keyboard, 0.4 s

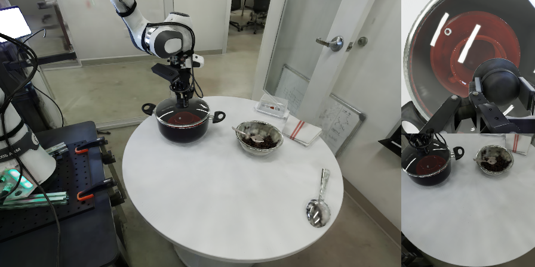R -66 490 805, -1 100 -1, -69 0 73, 45. Camera 649, 2 64 77, 100 -3 0

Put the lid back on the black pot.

> z21
